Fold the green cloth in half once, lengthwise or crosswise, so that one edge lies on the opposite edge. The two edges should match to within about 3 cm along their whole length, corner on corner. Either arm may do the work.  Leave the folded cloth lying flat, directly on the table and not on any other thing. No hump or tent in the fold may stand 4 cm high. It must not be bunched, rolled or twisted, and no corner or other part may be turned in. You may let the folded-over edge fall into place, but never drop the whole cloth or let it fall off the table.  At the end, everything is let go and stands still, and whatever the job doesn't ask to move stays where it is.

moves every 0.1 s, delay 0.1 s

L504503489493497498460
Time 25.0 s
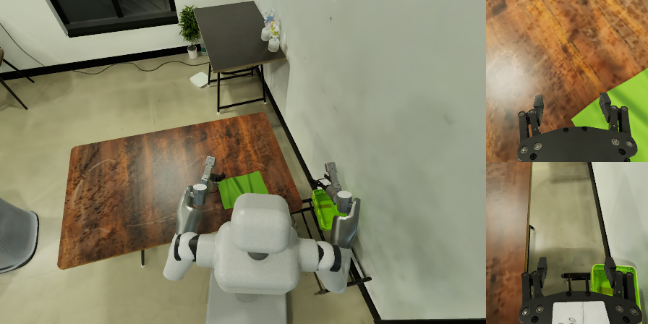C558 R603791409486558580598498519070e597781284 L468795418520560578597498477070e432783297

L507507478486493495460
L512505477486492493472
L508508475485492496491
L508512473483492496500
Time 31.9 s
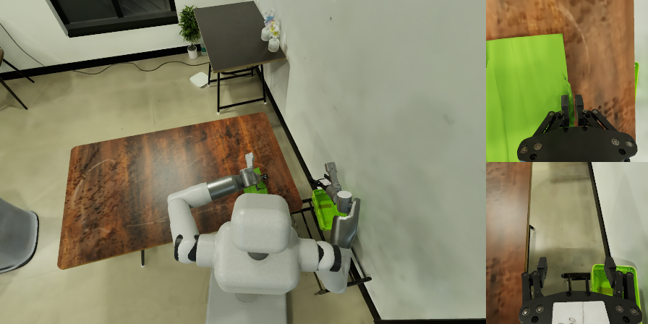C558 R603791409486558580598498519070e597781284 L531806414533584544589457514009e435755358

L505507501e502495504
L504505502
L504505502
L505505501
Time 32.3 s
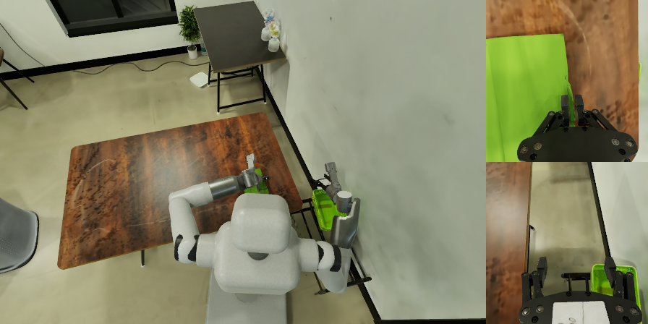C558 R603791409486558580598498519070e597781284 L533809414533584544589457514009e436755359

L504504501
L503502500
hold
hold
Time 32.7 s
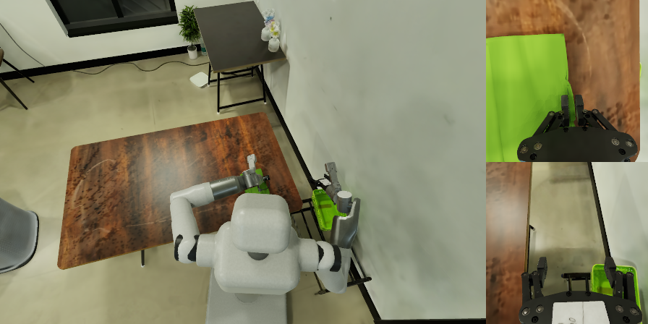C558 R603791409486558580598498519070e597781284 L534810414533584544589457514009e437755359

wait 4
L500500500500500500514
L500500500500500500509
L500500500500500500506
hold
hold
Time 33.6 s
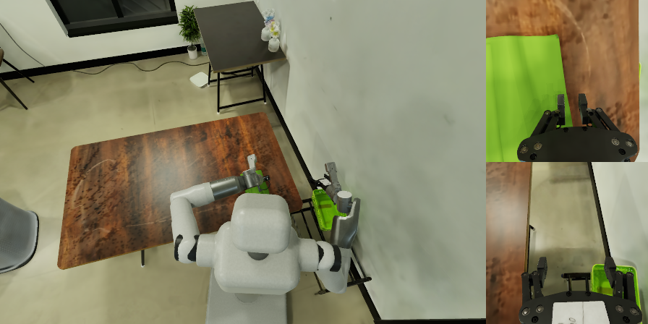C558 R603791409486558580598498519070e597781284 L534810414533584544589457514017e437755359

hold
L498488498500500500540
L497475495500500500540
L491464490501500499540
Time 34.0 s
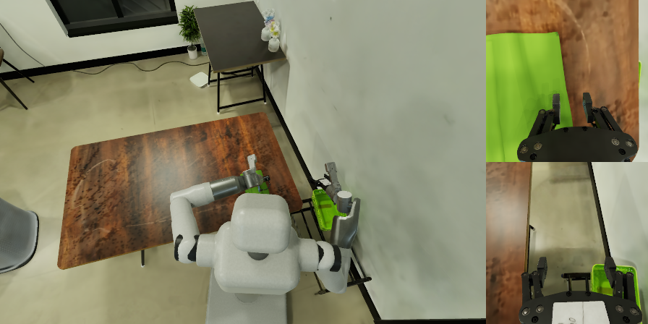C558 R603791409486558580598498519070e597781284 L534806413533584543590458514048e435754359

L486461484501500499522
L484469483501500500510
L487475485
L492487491
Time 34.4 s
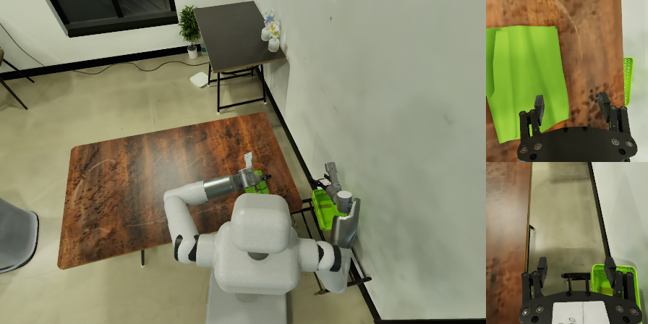C558 R603791409486558580598498519070e597781284 L528794406533584544589457514068e430751359

L497495498e495492502
L499499501e497493502
L499499501
L499499501
